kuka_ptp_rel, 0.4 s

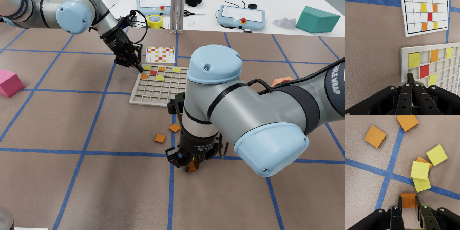R joints 121 -80 135 -148 -90 12, 277 -51 14, 1 0 -100, 32 -95 0, 25. L joints -87 -130 -89 -54 58 8, 670 129 20, -4 -54 -84, -7 -83 55, 0. Camera 14 7 500, 67 -1 -75, 3 -100 3

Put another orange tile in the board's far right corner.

R: PTP_REL {A1 -1.14, A2 -2.52, A3 -3.15, A4 6.02, A5 0.09, A6 -0.29}
R: GRIP(0.2)
L: GRIP(0.1)
